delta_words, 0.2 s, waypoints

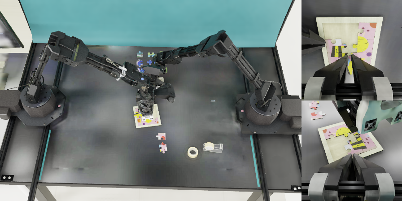R -6 1239 815, -24 41 -88, -97 -1 26, 0. L -19 1220 758, 0 100 0, 16 0 -99, 4. Camera 1254, 0 83 56, 100 0 0

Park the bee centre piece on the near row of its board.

R right 3 down 9 away 2 tipaway 1 tipright 2 L left 10 down 16 near 1 tipleft 1 close 4
